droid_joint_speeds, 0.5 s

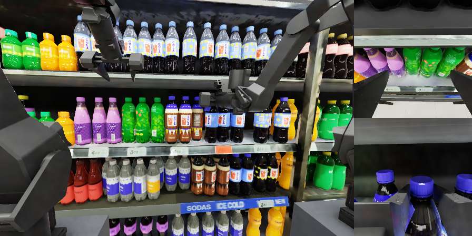R joints 17 96 37 62 12 -1, 451 -146 217, 99 9 6, 9 -100 0, 26. L joints -1 69 73 -44 -1 0, 352 250 287, 77 1 -64, 1 -100 0, 86. Camera -134 77 194, 99 -8 -11, -8 -100 1

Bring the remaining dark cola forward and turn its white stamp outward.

[-0.42, 0.02, 0.03, -0.02, -1.12, 0.03, 0.82, 0.00, 0.00, 0.00, 0.00, 0.00, 0.00, 0.00]
